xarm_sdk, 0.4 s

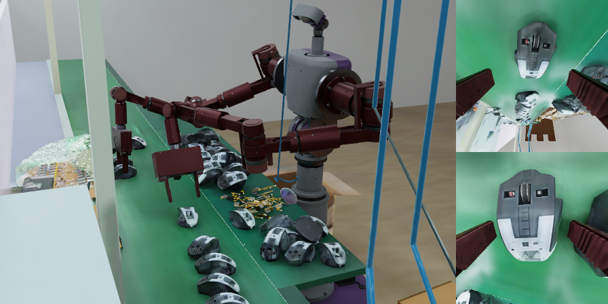R 661 -356 36, 6 16 -99, 7 -99 -16, 88. L 528 96 84, -3 45 -89, -100 -7 0, 91. Camera 947 1676 836, -32 -88 -34, -94 34 0
right.set_servo_cartesian([661.5, -355.8, 36.1, -171.0, -4.1, 3.7])
right.set_gripper_position(812)
left.set_servo_cartesian([527.6, 96.2, 84.5, 180.0, 26.8, -85.8])
left.set_gripper_position(844)

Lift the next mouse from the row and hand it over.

right.set_servo_cartesian([661.5, -355.8, 36.2, -171.0, -4.1, 3.7])
right.set_gripper_position(810)
left.set_servo_cartesian([527.8, 93.2, 84.6, 180.0, 26.8, -86.3])
left.set_gripper_position(847)
